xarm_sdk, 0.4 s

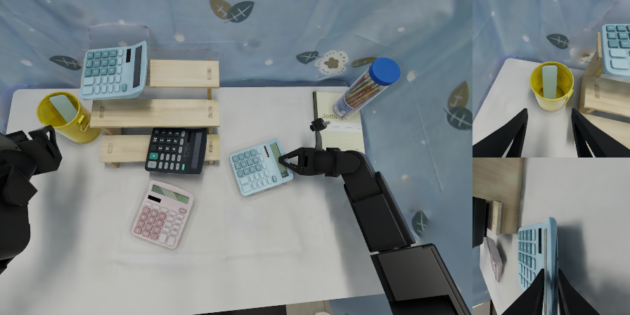R 448 -220 49, 27 73 -63, 14 -68 -72, 14. L 500 307 194, 81 13 -57, 16 -99 1, 49. Camera 296 -26 663, 26 -10 -96, -9 -99 8
right.set_servo_cartesian([448.3, -220.0, 49.3, -131.2, -16.4, -6.5])
right.set_gripper_position(115)
left.set_servo_cartesian([499.7, 307.0, 194.3, 179.0, -55.0, 10.2])
left.set_gripper_position(416)

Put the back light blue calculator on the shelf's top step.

right.set_servo_cartesian([449.9, -217.6, 108.5, -131.2, -19.3, -9.9])
right.set_gripper_position(0)
left.set_servo_cartesian([499.8, 306.8, 194.3, 178.9, -55.0, 10.2])
left.set_gripper_position(428)
